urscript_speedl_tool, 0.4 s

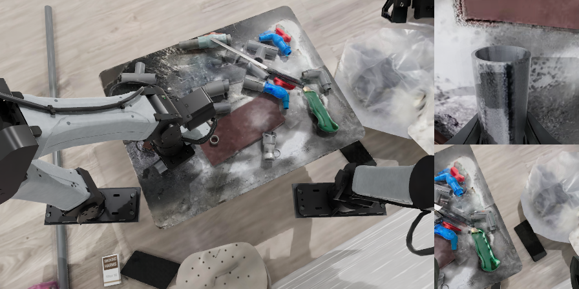R 340 408 370, 1 88 47, 100 -1 0, 98. L -91 708 202, 0 100 -1, 60 -1 -80, 31. Camera 731, 2 95 31, 100 -2 0

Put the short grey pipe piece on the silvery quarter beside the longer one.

speedl(in_tool([0.000, 0.000, 0.000, 0.00, 0.00, 0.00]), a=5) # right
rq_move(0) # right
speedl(in_tool([-0.001, 0.008, 0.001, -0.02, 0.00, 0.02]), a=5) # left
rq_move(117) # left
